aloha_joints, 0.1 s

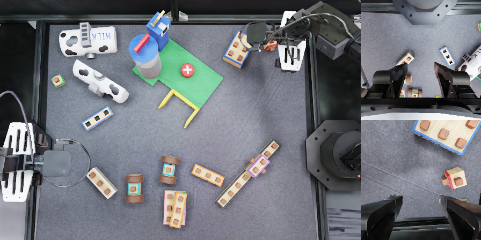R joints -56 0 25 2 64 -52, 277 -288 93, -1 -2 -100, 100 -8 -1, 52. L joints -6 -38 37 0 89 -5, -11 307 201, -1 -4 -100, 100 0 -1, 53. Camera 2 -9 844, 12 0 -99, 0 -100 0
[-0.106, -0.658, 0.641, 0.004, 1.550, -0.087, 0.98, -0.977, 0.001, 0.429, 0.026, 1.120, -0.913, 0.97]

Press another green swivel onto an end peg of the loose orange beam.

[-0.102, -0.632, 0.643, 0.010, 1.549, -0.083, 1.00, -1.187, 0.089, 0.315, 0.044, 1.138, -1.171, 1.00]
